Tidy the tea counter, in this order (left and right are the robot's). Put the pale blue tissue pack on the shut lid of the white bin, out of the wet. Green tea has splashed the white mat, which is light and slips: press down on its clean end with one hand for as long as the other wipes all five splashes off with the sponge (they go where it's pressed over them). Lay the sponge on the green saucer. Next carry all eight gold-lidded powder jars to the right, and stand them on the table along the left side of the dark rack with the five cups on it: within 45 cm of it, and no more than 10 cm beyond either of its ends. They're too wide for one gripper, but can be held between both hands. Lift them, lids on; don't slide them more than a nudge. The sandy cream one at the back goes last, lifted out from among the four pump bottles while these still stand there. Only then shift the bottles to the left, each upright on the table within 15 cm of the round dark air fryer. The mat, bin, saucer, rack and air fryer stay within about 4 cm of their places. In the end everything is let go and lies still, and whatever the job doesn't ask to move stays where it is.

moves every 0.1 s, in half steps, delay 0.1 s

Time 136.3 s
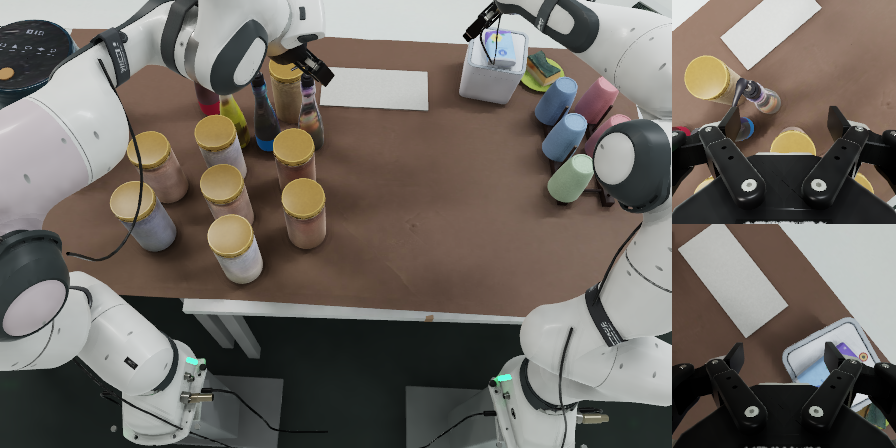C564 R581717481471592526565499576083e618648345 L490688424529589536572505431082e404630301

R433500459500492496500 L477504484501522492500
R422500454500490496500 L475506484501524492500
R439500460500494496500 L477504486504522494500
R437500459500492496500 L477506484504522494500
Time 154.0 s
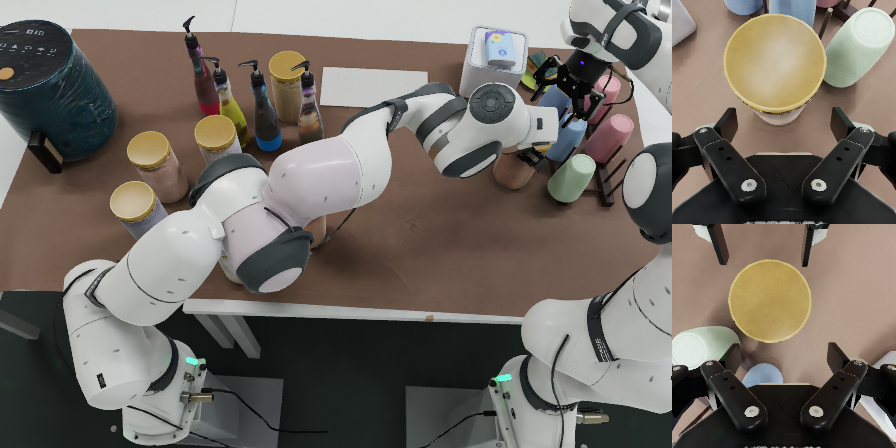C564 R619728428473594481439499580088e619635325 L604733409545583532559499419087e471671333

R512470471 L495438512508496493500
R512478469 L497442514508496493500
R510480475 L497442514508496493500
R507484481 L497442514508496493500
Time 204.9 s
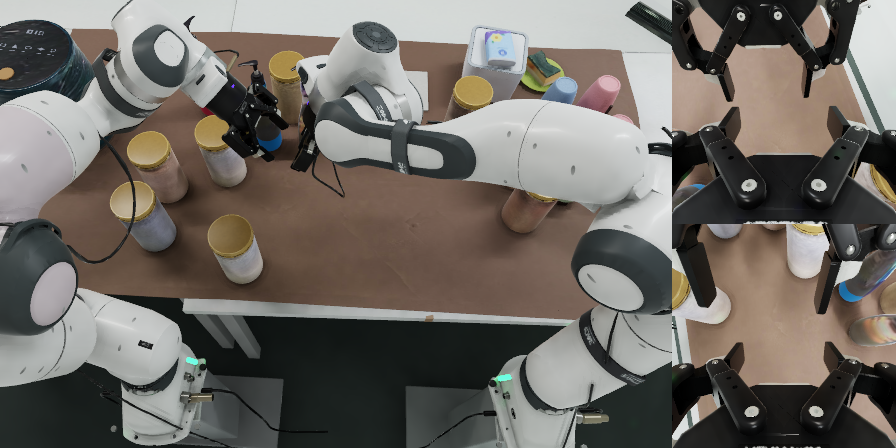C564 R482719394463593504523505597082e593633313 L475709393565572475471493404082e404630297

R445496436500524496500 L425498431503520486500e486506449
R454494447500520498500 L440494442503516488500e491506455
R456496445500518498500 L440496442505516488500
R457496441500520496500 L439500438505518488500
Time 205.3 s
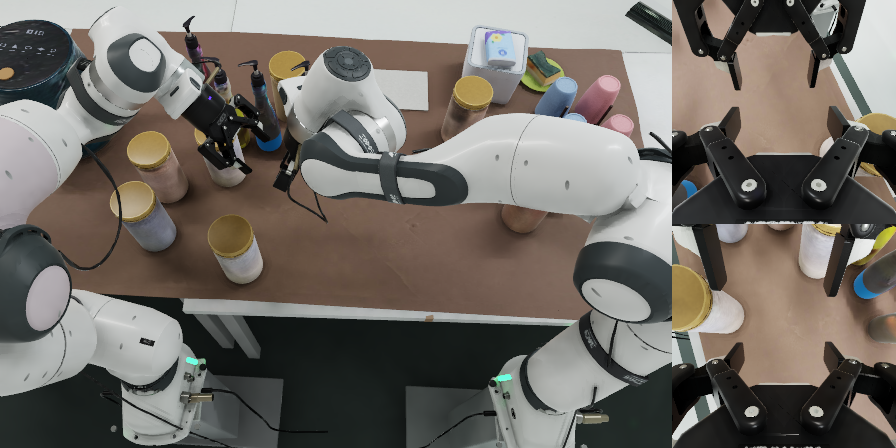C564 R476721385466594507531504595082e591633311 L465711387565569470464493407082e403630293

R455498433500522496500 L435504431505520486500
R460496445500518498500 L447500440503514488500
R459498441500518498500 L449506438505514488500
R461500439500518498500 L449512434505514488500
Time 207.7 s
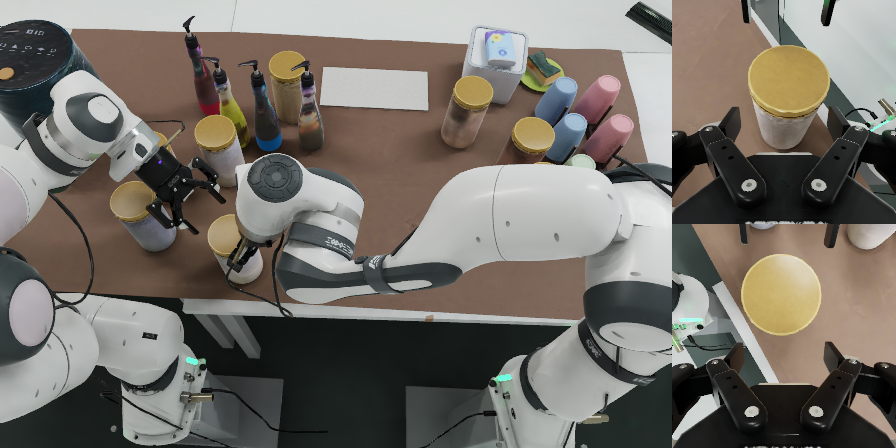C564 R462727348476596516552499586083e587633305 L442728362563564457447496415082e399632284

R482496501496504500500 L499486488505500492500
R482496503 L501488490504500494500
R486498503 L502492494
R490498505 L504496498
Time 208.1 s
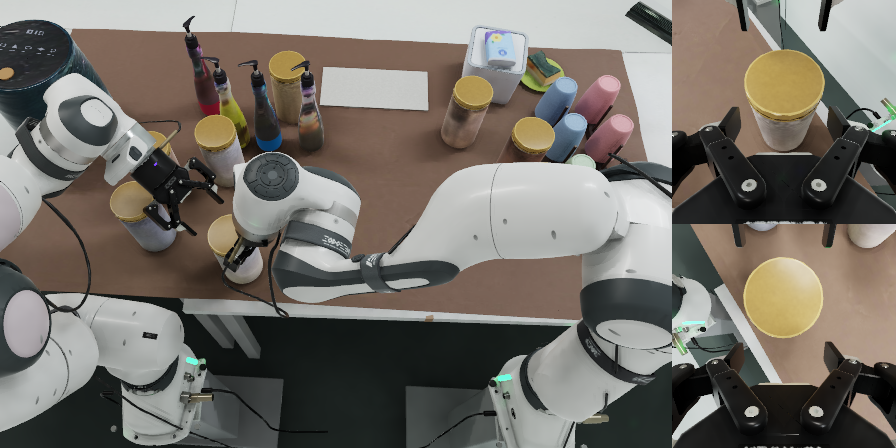C564 R461727348476596515553500585083e587633306 L441727361565564459446500416082e399633281

R496500502
L502500502
L502500504
R504498500 L502500504
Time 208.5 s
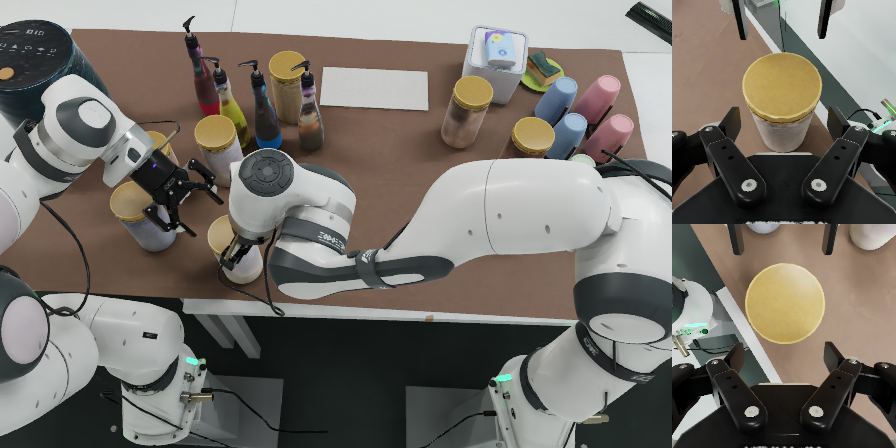C564 R459727349476596514553501584083e586634307 L441727360565564459446500416082e399633280

R504498500 L502500504
R504498500 L502500504
R504498502 L502500504
R504498502 L502500504
R504498500 L502500504
R504498500 L502500504
R504498500 L502500504
R502520500 L504524504
R502544500 L506548504
R498566502 L510570501
R490580503 L512582499
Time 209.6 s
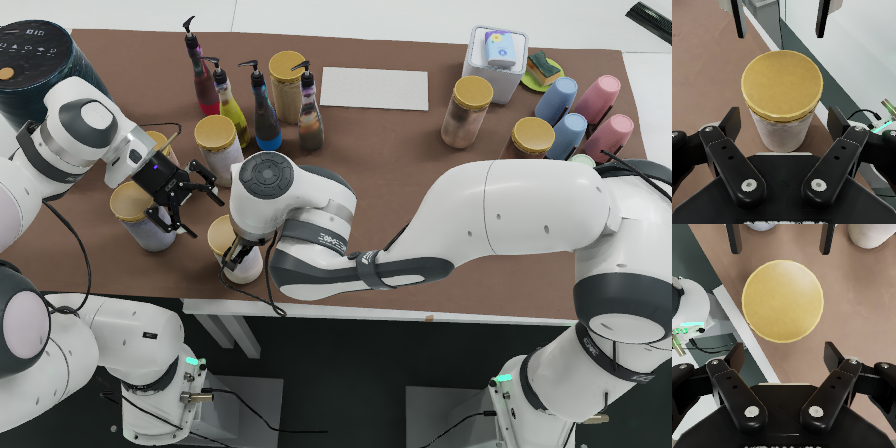C564 R460729349478596515553499585083e585634307 L442729360565563458446500416082e399633281

R484570503 L512568499
R474560506 L519556493
R467548511 L525544490
R467536511 L525534490
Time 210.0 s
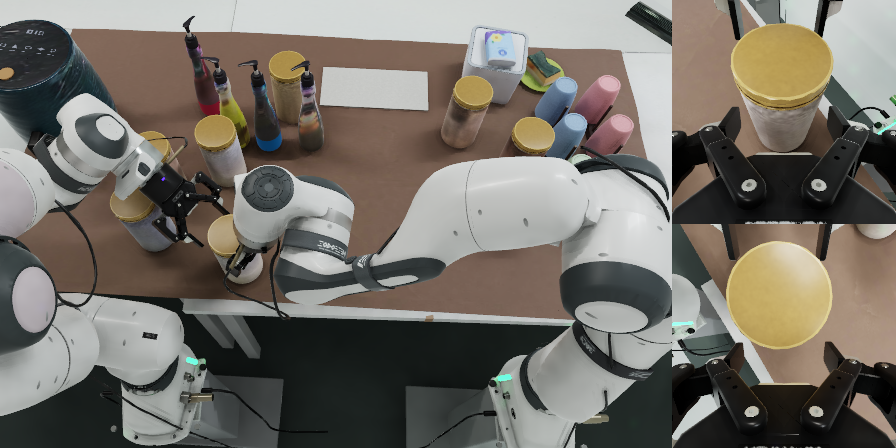C564 R460738350478596515553498585083e583636310 L443738359566562458447499415082e400631287

R463522513 L527522488
R459512513 L527514488
R459506513 L527510490
R461506513 L525508488
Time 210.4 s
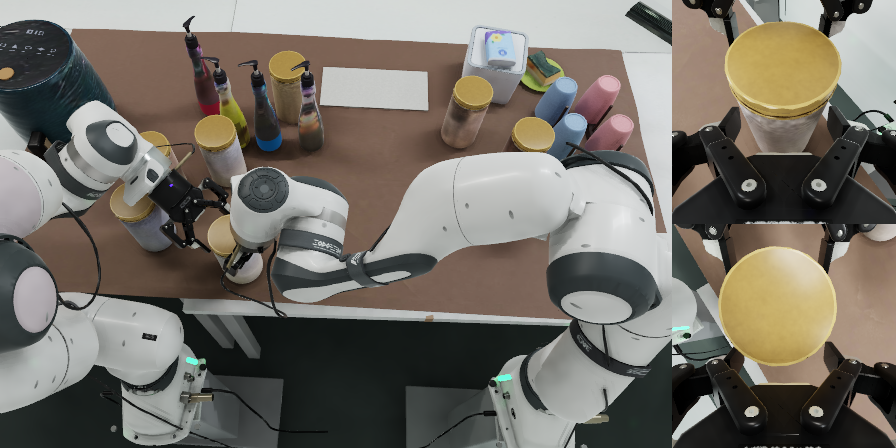C564 R458740352478596516553499585083e580637313 L446741357566561457446499416082e400631288

R465508511 L523506488504500504500
R471508508 L517504491504500504500
R477508508 L516504493504498504500
R482508507 L514504493504498504500
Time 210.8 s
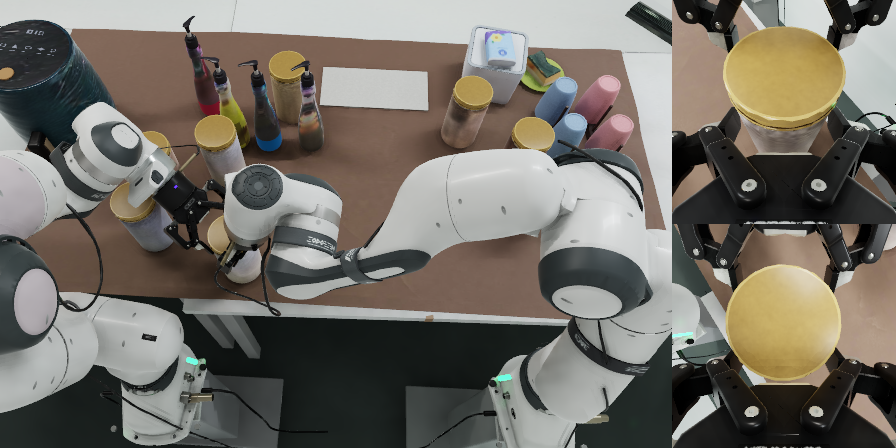C564 R455740352477596515553499585083e578638315 L448741357566561457446499416082e400631288

R484508507 L514504493504498504500
R486508505 L514504493504498504500
R486508505 L513504491504498504500
R490508503 L508504493504500504500
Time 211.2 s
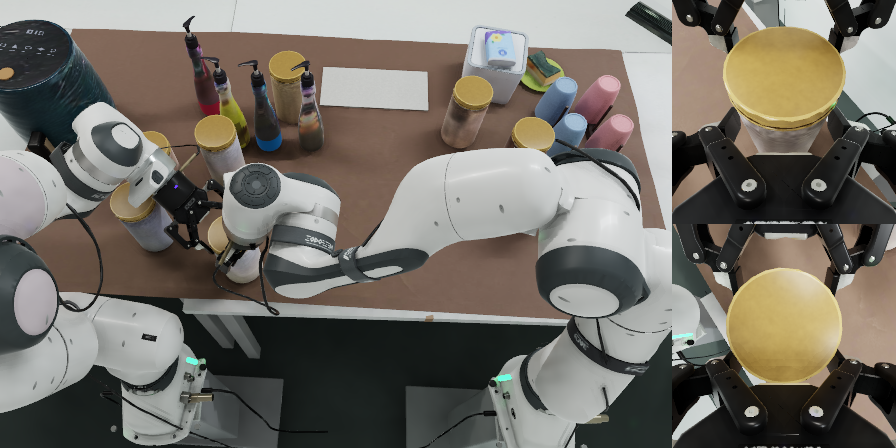C564 R454740353477596515553499585083e578639315 L448741357566561457446499416082e400631288

R494506498 L504502496
R496508498498502502489 L502504498502500504489
R498508496498502502489 L502504498502500504489
R498508496498502502489 L502504498502500504489
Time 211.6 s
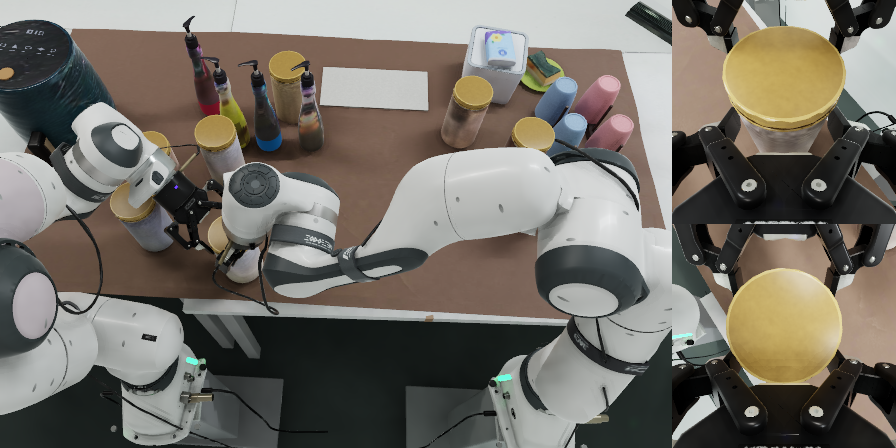C564 R454740353478596515553499585083e578639315 L448741357566562457446500416082e400631287

R498508496 L502504498
R498508496 L502504498
R498508496 L502504498
R498508496 L502504498
R498508498 L502504498
R498508496 L502504498
R498508496 L502504498
R498508496 L502504498
R498508496 L502504498
R498508496 L502504498
R498508496 L502504498
R498508496 L502504498
R498486500 L502486500
R500464502 L504466502
R505436508 L511438507
R509410511 L515412511
R528408528 L532408528
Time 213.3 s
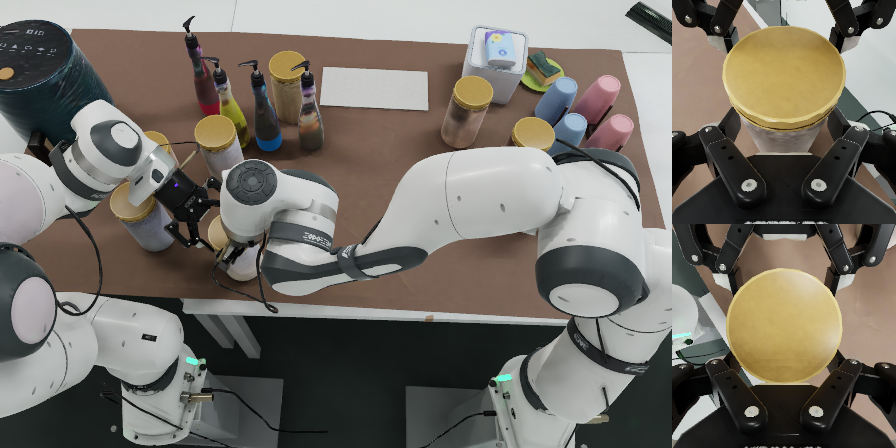C564 R455738354479597516554498584083e578638315 L448739358566563459446501416082e400632286

R543416541496500506490 L549418540
R549436544497500508490 L555438544
R560452550497498508490 L566454549494498500490
R568462555497500508490 L574466555492498499490
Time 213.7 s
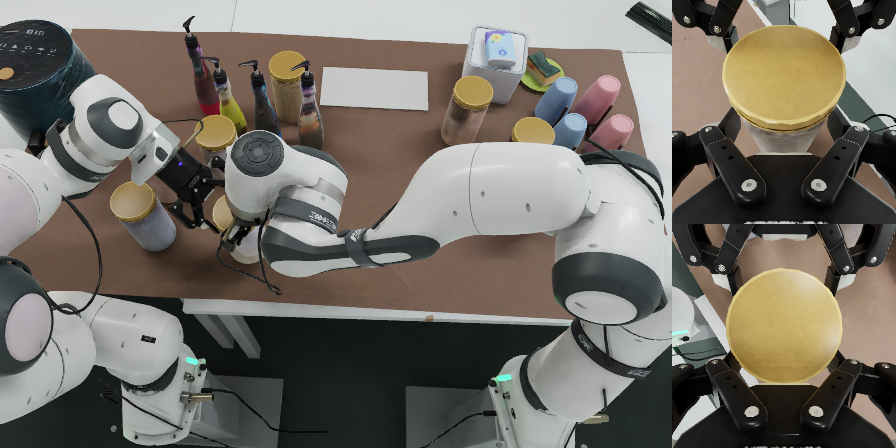C564 R460728360480597516553497585083e583636312 L453729364565565461447502415082e399632284

R577468560497500508490 L583472560492500499490
R562474548497502508490 L570478549492502499490
R566476549497502508490 L572478549492502499490
R570476551497500508490 L576478550492500499490
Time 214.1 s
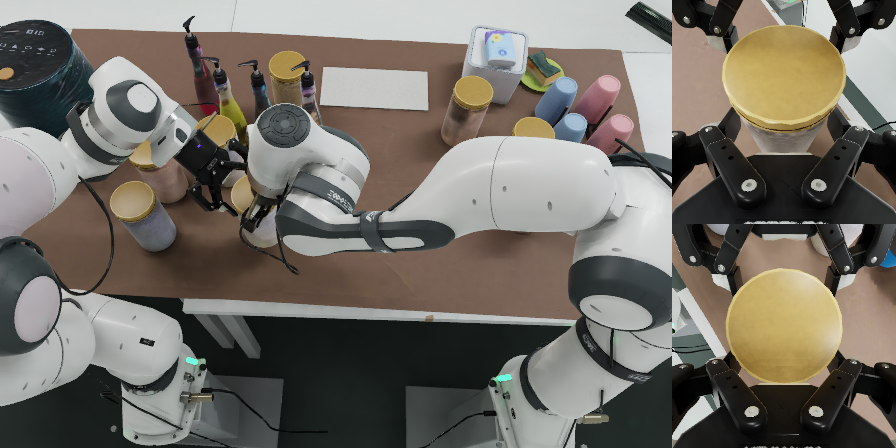C564 R468725368480597515552497586083e587634310 L461726372566565462448502414082e401631291

R578474556497500508490 L584476556492500499490
R565476543499500508490 L571478543494500498490
R569478541499500508490 L577480542494500498490
R575478541499500510490 L581482542494500498490
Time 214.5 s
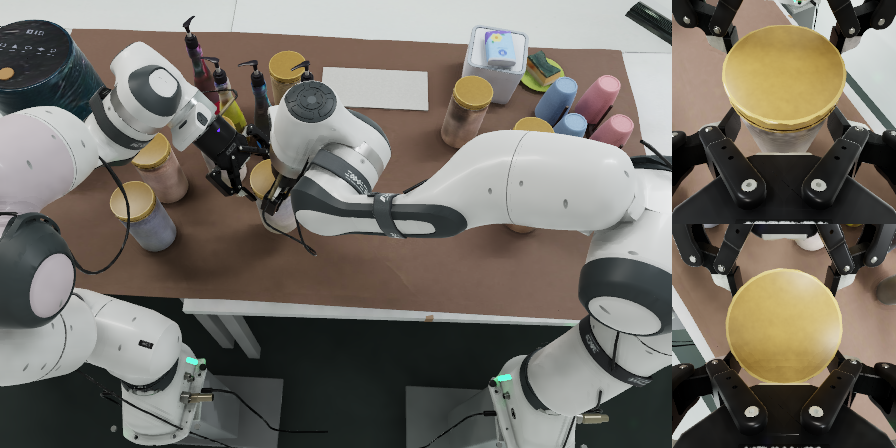C564 R477724376480597514550497587083e591632308 L470724380566565463450502413082e404630299

R584478546499498510490 L590482545494498498490
R569480537499500510490 L577484536494500498490
R573482537499500510490 L581486536494500498490
R579484536499500510490 L585488536494500498490
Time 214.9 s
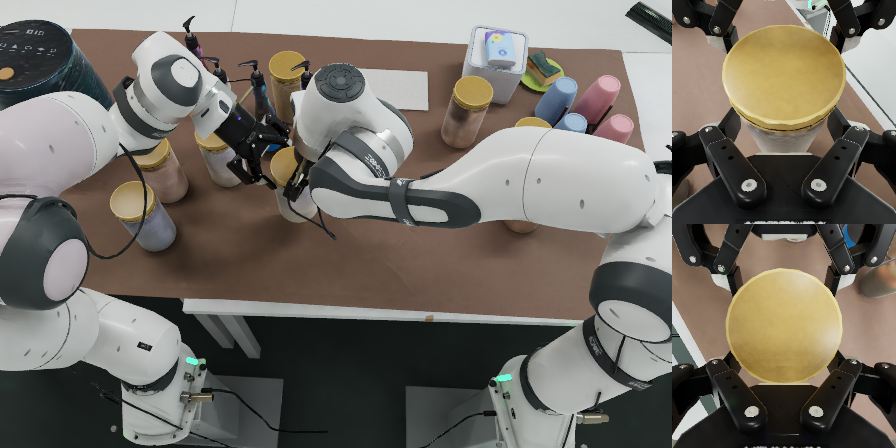C564 R487723382480597513548498588083e594631305 L480723386567565464452501412082e407630305

R589484541499498510490 L595488541494498498490
R574484531501500510490 L581488532
R578486528501498510490 L584490530496500498490
R582488528501498510490 L588492528496498498490
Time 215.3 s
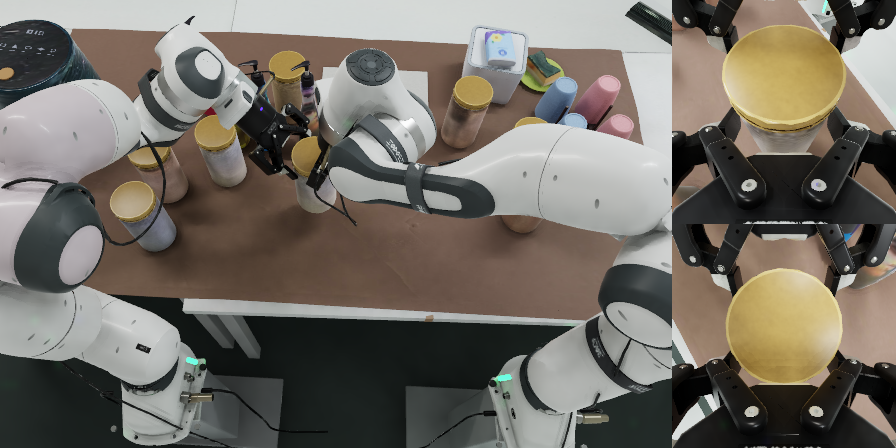C564 R497722388479597513546498589083e597630303 L490723392568565466454501411082e410630311

R593488531501496510490 L599492531496496498490
R576488522501498510490 L582492524
R580492520499498510490 L586496522496498498490
R586494520499496510490 L592498519496496498490
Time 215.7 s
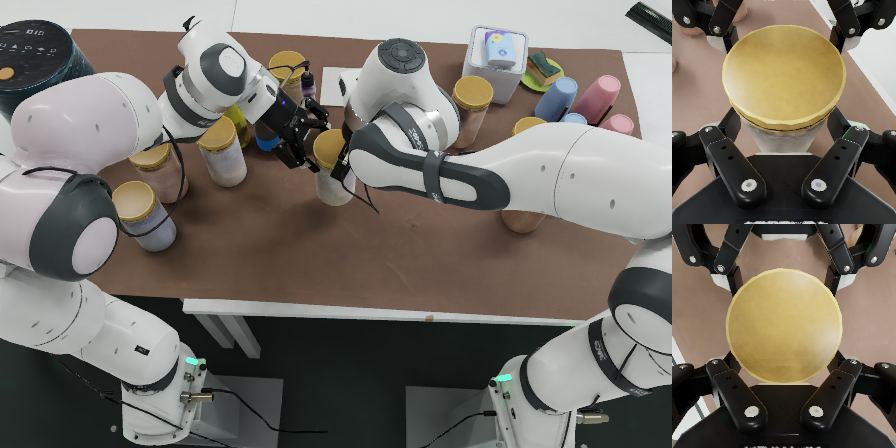C564 R508722393479597512542498591083e600629300 L500723396569565468458501409082e413631316

R596496521501494510490 L602500522496494498490
R579494514501498510490 L585498516
R581496512501498510490 L589500513496498496490
R587498510501496510490 L593502511496496496490
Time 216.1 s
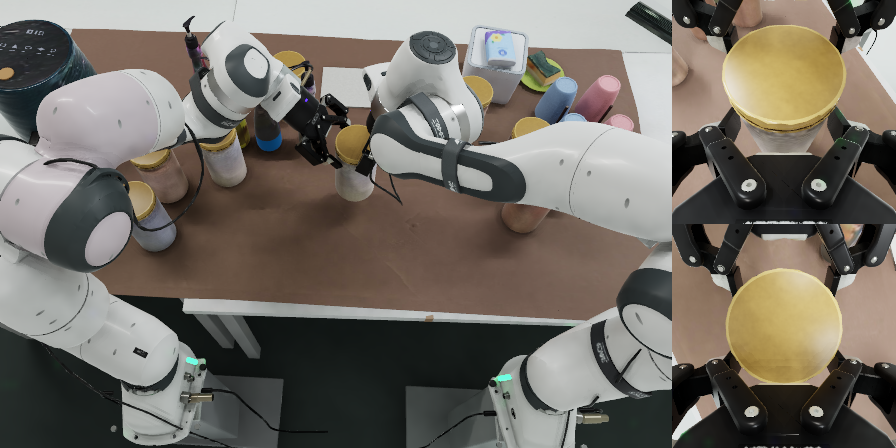C564 R519723397478597510538499592083e603629298 L511724400571565471462501408082e417632320

R597500513501494510490 L603504512496494498490
R579498508501496510490 L587502510
R583498508501498510490 L589502509498498498490
R587500510501496510490 L593504511498496498490
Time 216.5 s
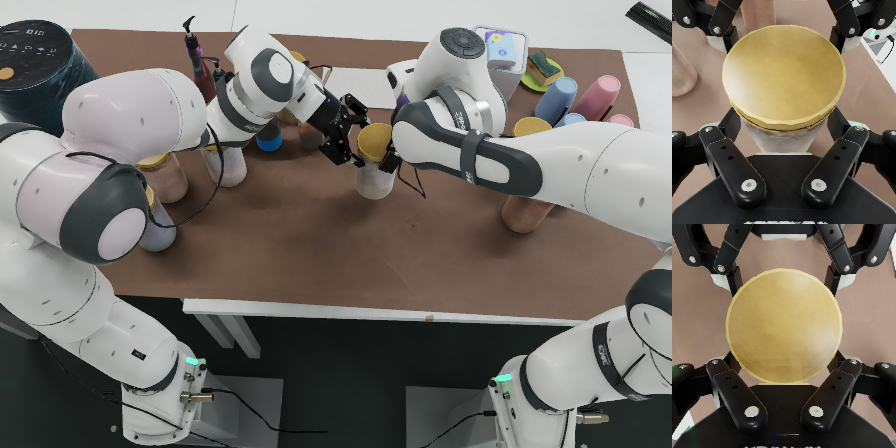C564 R530725399478597509534499594083e606629296 L523726402572564475466501406082e421634324

R597502511501494510490 L603506512498494498490
R579500506501496510490 L587504508
R583500508501498510490 L589504509498498498490
R585500512501496510490 L593504513498498498490
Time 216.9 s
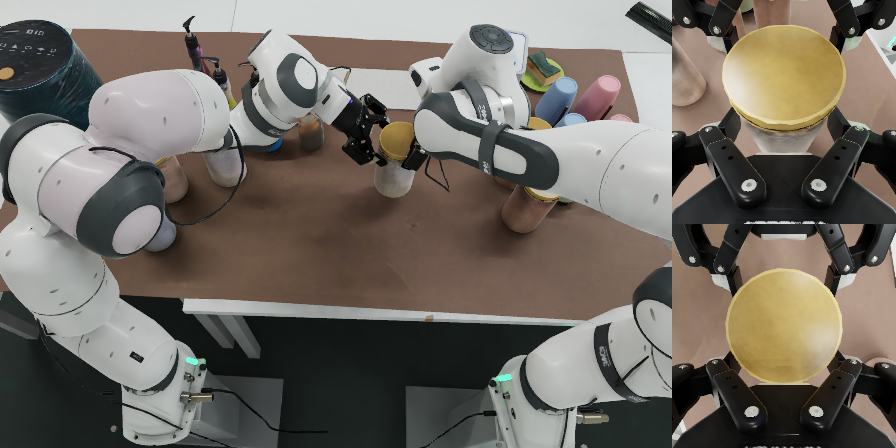C564 R542727402478597507529499596083e608629295 L534727404573564478471500404082e425636328

R595502515501494510490 L604506516498494498490
R579500510501496510490 L587504512
R581502512501496512490 L589506515498498496490
R583502516503496512490 L592506517498498496490
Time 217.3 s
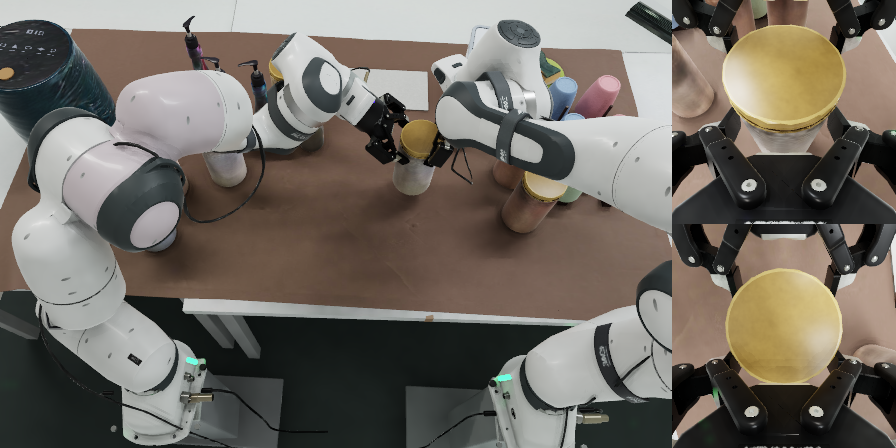C564 R553728405478597506524500597083e610629294 L545729406574564482476500403082e431639332

R592502521503494512490 L600506523500496498490
R575500514503496510490 L584504518
R578500520503496510490 L584506524500498498490
R578502526503496510490 L586508530500498498490
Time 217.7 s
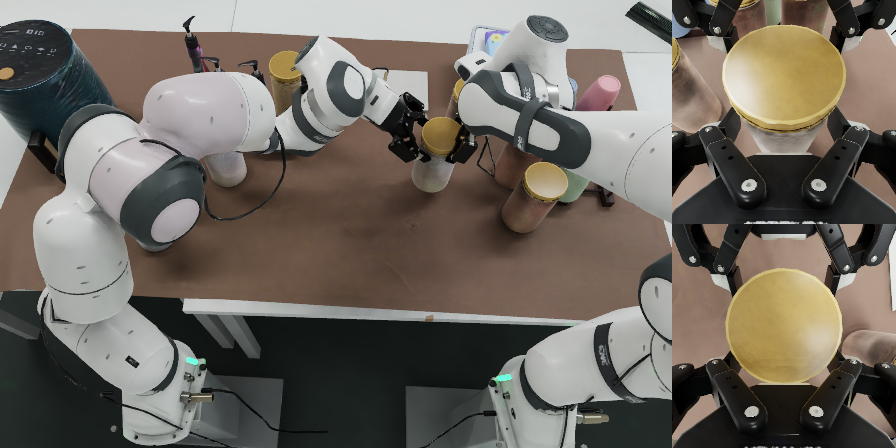C564 R565729408477597504520500598083e611629295 L557730409576564485481500402082e436643337

R587504534503494510490 L593510537500496500490
R568504529501496510490 L575510533
R567510539501494510490 L573516543500496502490
R564514549501494510490 L572520553500494502490
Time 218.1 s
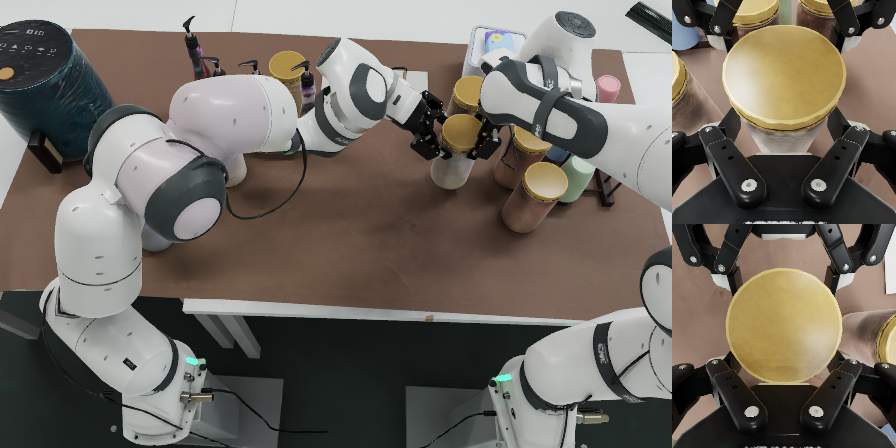C564 R576730411477597504517500599083e612629296 L568731412577563487484500401082e442649340

R549512544503494510490 L556518548
R535522538501498510490 L543528539
R522532526503500510490 L528538532
R511530519503500510490 L518536523
